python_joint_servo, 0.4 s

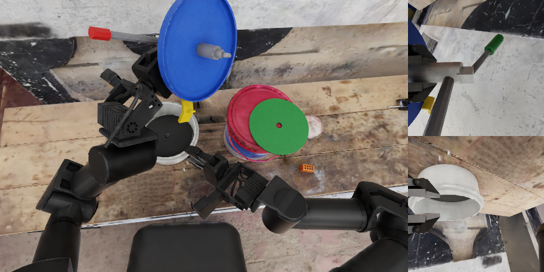R joints 127 -117 -90 -151 24 42 14, 349 -12 130, 58 70 -42, 40 19 89, 27. L joints -40 18 -35 -135 140 -46 46, 515 6 418, 80 -60 4, 25 40 88, 30. Camera 151 -4 865, 33 -6 -94, -2 -100 5
right.servo_j([2.222, -2.034, -1.571, -2.635, 0.424, 0.725, 0.250])
right.gripper.move(0.027)
left.servo_j([-0.704, 0.307, -0.608, -2.353, 2.436, -0.804, 0.803])
left.gripper.move(0.030)

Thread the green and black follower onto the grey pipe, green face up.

right.servo_j([2.167, -1.574, -1.803, -2.684, -0.534, 0.328, 0.274])
right.gripper.move(0.028)
left.gripper.move(0.000)
